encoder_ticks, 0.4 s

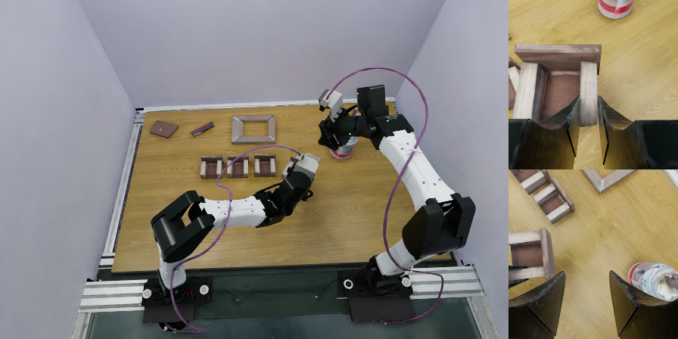R joints 10 88 85 -40 -31 -32, 392 -169 255, 53 60 -60, 79 -61 9, 46. L joints -64 106 64 18 -30 -9, 306 -107 142, 80 -48 -35, -52 -85 -3, 16. Camera -171 49 970, 53 0 -85, -4 -100 -2
2157,3047,3017,1588,1700,1679,46,1324,3254,2780,2253,1712,1941,16

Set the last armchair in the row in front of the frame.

2235,3116,3063,1497,1707,1666,46,1333,3252,2805,2242,1702,1930,12
